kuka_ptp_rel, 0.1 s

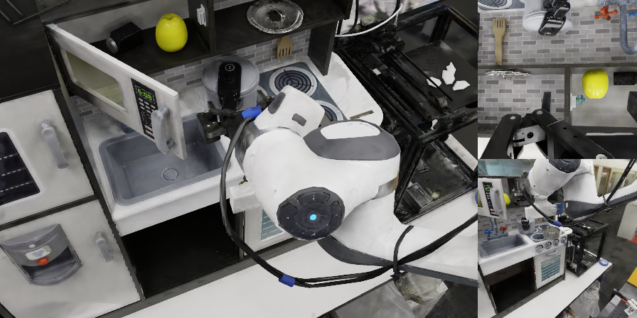R joints 31 -15 3 -121 -70 140 85, 583 269 795, 90 -13 -41, 14 99 0, 79. Camera 58 501 1399, 55 -25 -80, -41 -91 0

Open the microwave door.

PTP_REL {A1 0.30, A2 0.55, A3 0.81, A4 0.70, A5 -0.06, A6 -1.31, A7 0.67}
GRIP(78.7)
